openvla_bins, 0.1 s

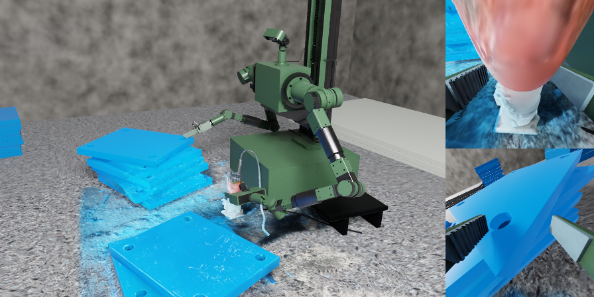R -215 -75 2307, -87 46 -18, -21 -3 98, 86. L 58 212 1883, -48 -3 87, 86 -18 47, 86. Camera 965, 0 -94 -34

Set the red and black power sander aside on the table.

128 128 128 128 128 128 255 129 128 128 128 128 128 254
